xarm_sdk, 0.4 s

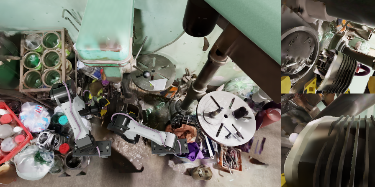R 248 30 212, 95 1 -31, 25 -62 74, 66. L 300 183 264, 41 -74 -54, 40 -38 83, 82. Camera -124 -40 1289, 46 -2 -89, -3 -100 1
right.set_servo_cartesian([248.2, 29.7, 212.4, 112.8, -36.2, 76.8])
right.set_gripper_position(590)
left.set_servo_cartesian([300.4, 183.3, 263.9, 122.8, 8.2, 34.0])
left.set_gripper_position(736)

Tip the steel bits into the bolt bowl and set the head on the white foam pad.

right.set_servo_cartesian([252.4, 17.3, 230.4, 106.9, -37.2, 75.0])
right.set_gripper_position(218)
left.set_servo_cartesian([300.4, 183.2, 264.0, 122.8, 8.2, 33.9])
left.set_gripper_position(743)
